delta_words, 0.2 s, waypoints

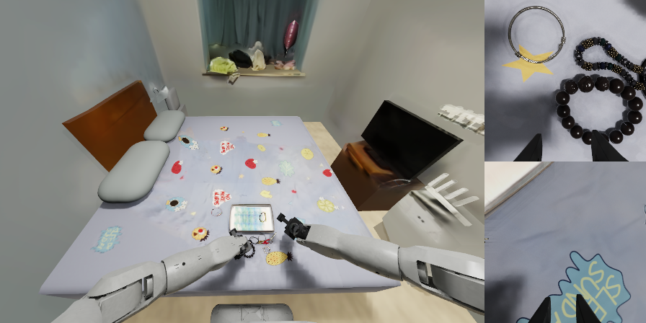R 287 903 366, 0 85 53, 63 -41 66, 17. L -2 950 246, 5 99 16, 86 -12 50, 33. Base. Camera 1022, 0 70 71, 100 0 0

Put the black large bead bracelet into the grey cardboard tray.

R right 0 tipaway 1 open 1 L left 1 down 21 tipnear 4 tipleft 1 open 2 B500500501
